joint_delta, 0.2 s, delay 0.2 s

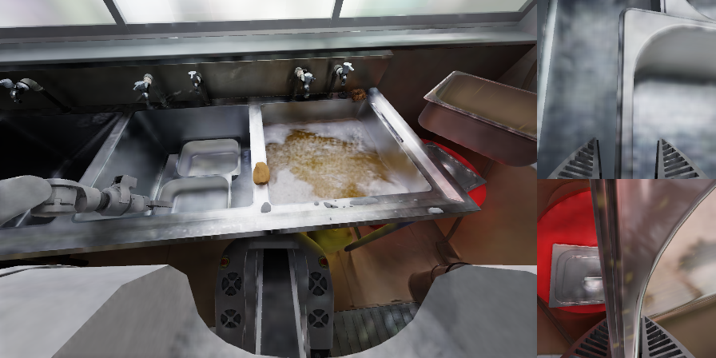R joints 95 -21 108 -97 8 22 -50, 381 -731 142, 58 -21 -79, 71 59 37, 24. L joints 96 68 -28 -97 -82 54 -4, 343 488 -222, 33 -17 -93, 9 -97 21, 55. Base. Head 0 57. Camera 44 25 449, 55 0 -83, 0 -100 0

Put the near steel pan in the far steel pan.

R500500500500500500500476 L475488515503518507497499 E500500
